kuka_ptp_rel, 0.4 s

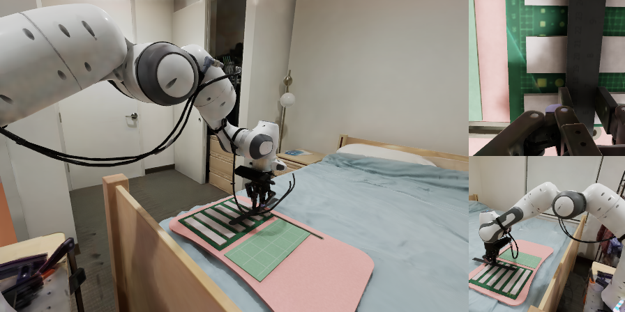R joints 3 59 4 -71 -3 128 -1, 741 77 49, -2 2 -100, -15 99 2, 26. Camera 156 -421 458, 64 72 -26, 76 -65 7

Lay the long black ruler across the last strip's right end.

PTP_REL {A1 -0.13, A2 0.80, A3 0.09, A4 0.00, A5 -0.03, A6 1.04, A7 -0.28}
GRIP(0.2)
